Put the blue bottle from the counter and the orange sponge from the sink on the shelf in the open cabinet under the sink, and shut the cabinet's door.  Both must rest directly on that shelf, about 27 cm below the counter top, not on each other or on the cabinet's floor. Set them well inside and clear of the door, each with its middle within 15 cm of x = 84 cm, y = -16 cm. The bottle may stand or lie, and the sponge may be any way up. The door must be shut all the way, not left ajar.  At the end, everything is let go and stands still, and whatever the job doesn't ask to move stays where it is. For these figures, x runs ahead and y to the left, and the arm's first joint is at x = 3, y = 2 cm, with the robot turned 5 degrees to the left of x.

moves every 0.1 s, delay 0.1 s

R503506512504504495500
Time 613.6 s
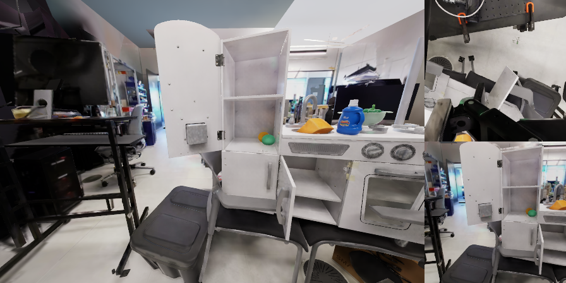C514 R598452298481598495404480479088e625388183

R505513524507508490500
R508519534511512485500
R509522539512514482500
R510523541512515481500
R512522542513516481500
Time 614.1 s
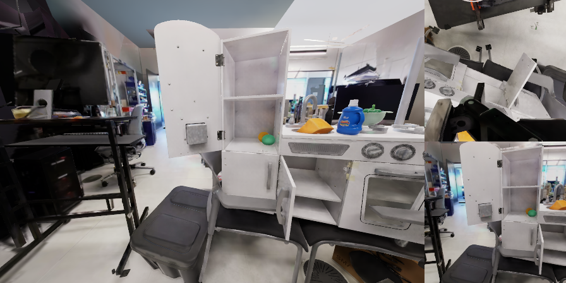C514 R599458308496600507401497489088e622387186

R513522542513516481500
R513521542513516482500
R513522542514515483500
R513523543515515483500
R514525544516515484500
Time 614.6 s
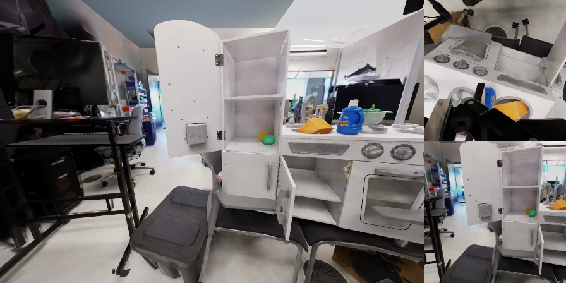C514 R603466323521596521402519509088e616386193

R514527544517515485500
R510519532513511490500
R510521531514510492500
R511521533516510493500
R510516527514508494500
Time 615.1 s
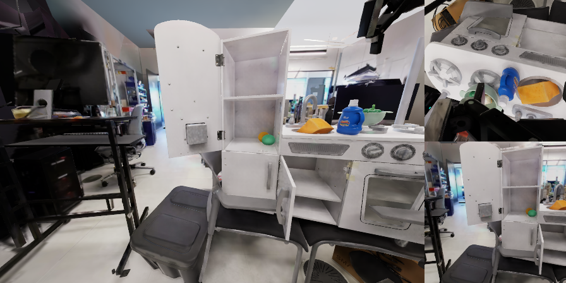C514 R607474335538586533409530528088e613385203

R510522528515508495500
R511525531517508496500
R509520526515506497500
R510526527516506498500
R511528529518506498500
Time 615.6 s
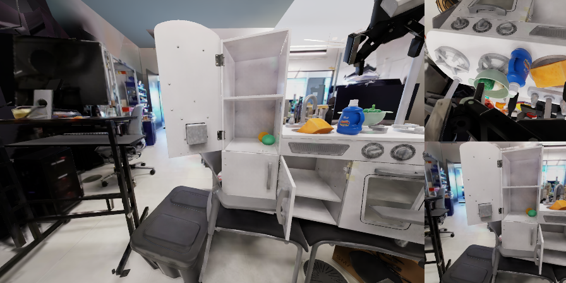C514 R611483345547577544414529542088e612386213

R509523524516505499500
R509528524517504500500
R509530526519504501500
R507523522516503502500
R507525522516502503500
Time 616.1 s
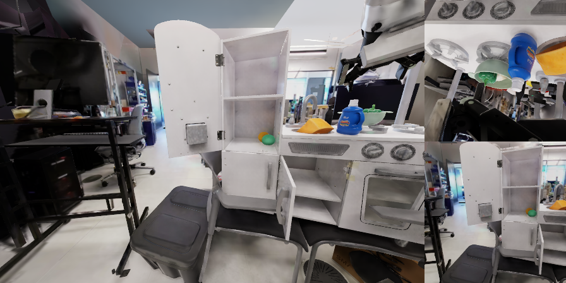C514 R615493353552564556418521553088e612388223

R507523522516502503500
R508521523516502503500
R506515519512501503500
R506513519510501502500
R506509519510501501500
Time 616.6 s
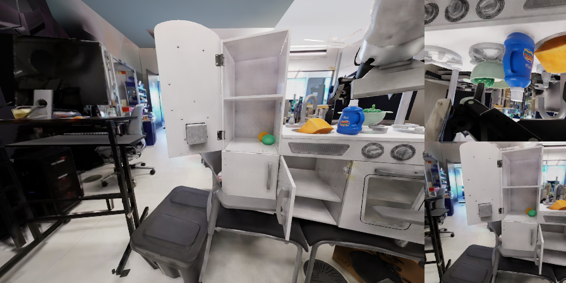C514 R617501357552557564418510557088e612390231

R507507518509501501500
R507507516508501500500
R506506515507501500500
R506505515507501500500
R506505515507501500500
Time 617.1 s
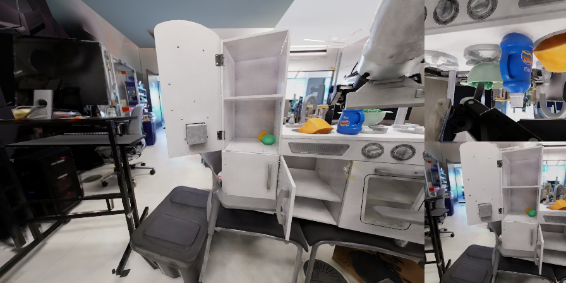C514 R619505360552552568419504559088e612392235

R506505514507501500500
R505503513506501500500
R503501511504500499500
R502498510503500499500
R502496509
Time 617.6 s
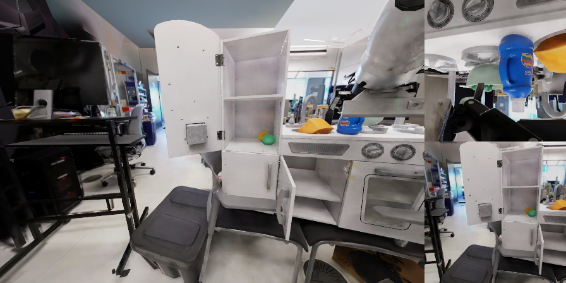C514 R620507362552549570420501560088e613393238

R502496508
R502496507
R501498506
R501499504
R500500502
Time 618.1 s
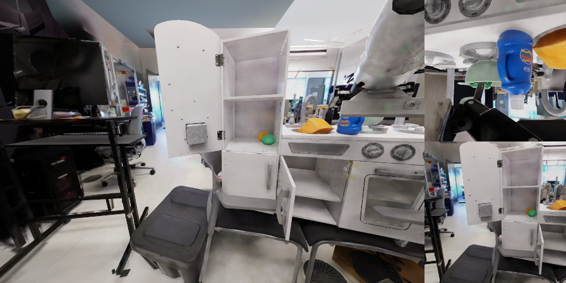C514 R620506364553547571420500560088e613393239

hold
hold
hold
hold
hold
